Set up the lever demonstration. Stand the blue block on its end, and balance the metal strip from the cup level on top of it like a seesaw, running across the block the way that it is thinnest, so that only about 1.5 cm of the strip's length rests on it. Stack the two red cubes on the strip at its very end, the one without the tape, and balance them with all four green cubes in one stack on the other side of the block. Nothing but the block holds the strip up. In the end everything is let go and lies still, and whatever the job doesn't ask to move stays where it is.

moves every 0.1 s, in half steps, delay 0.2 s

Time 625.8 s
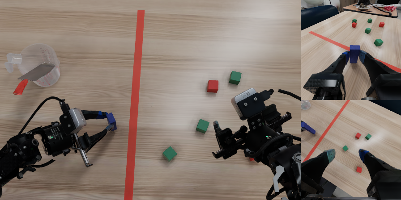C571 R541685304467572561588500547060e566636220 L478709308586529542544500410023e419652253

L502496502
L502496502
L504496502
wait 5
L498504504
L498508506498498500490
L500510506
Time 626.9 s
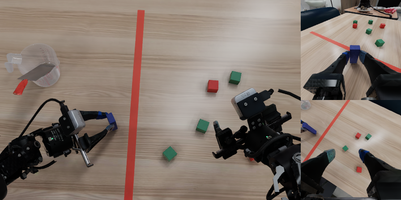C571 R541685304467572561588500547060e566636220 L479709308586527543545500410023e422653254

L500510500
L500506500
L500504498
L502502498500500498521
L502502498500500498521
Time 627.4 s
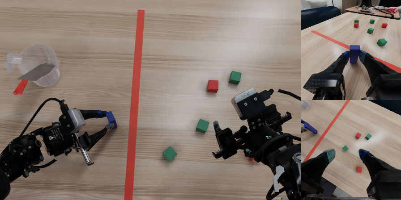C571 R541685304467572561588500547060e566636220 L478711310586527544546500411023e423654255

L502504498498500500518
hold
hold
hold
hold
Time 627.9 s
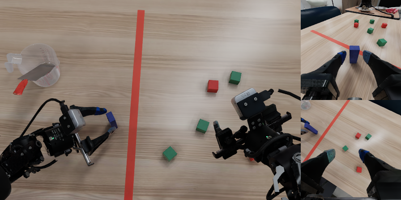C571 R541685304467572561588500547060e566636220 L478711309586527544546499411043e423654255

L481484489
L461470481
L447460479498494504500
L447462481495490510500
L459450493493484512500
L460450505489476519500
